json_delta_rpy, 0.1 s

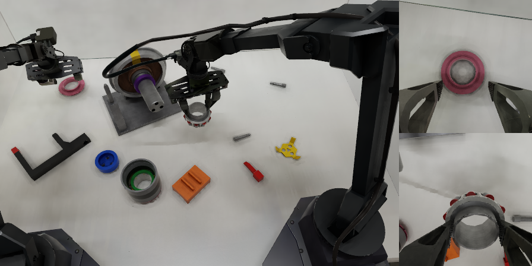R 358 -63 122, 1 2 -100, 23 -97 -2, 49. L 590 325 62, 45 4 -89, 6 -100 -1, 67. Camera -119 -3 715, 56 -8 -83, -15 -99 -1

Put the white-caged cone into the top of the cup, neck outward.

{"right": {"position": {"x": -6.2, "y": 11.4, "z": 1.5}, "rotation": {"roll": 0.0, "pitch": 0.0, "yaw": -1.9}, "grip": 0.10}}
